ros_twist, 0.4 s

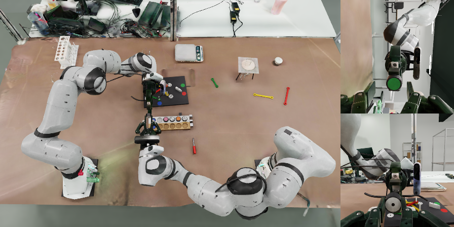R 239 148 171, 100 3 1, 3 -100 0, 29. L 287 147 169, -100 -3 0, 0 -2 100, 55. Camera -300 28 1286, 45 0 -89, 0 -100 0

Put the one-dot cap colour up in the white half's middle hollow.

right_twist: {linear: {x: 0.003, y: 0.002, z: 0.005}, angular: {x: 0.00, y: -0.01, z: 0.00}}
right_gripper: {position: 0.001}
left_twist: {linear: {x: -0.029, y: 0.000, z: 0.001}, angular: {x: 0.00, y: 0.00, z: 0.00}}
left_gripper: {position: 0.056}
